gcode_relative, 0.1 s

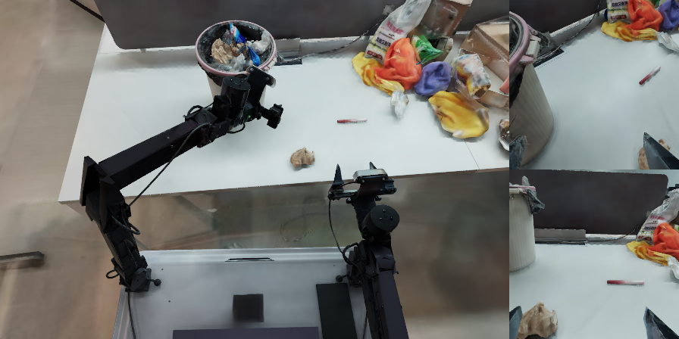R 249 -296 174, 100 5 0, 5 -100 0, 88. L 421 -57 259, 72 -54 -44, -60 -80 0, 87. Camera -139 -16 867, 49 -1 -87, -2 -100 0

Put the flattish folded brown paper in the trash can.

T2 G91 G1 X-6.3 Y-7.0 Z-15.0 A1.3 B1.4 C-4.8 S87.3
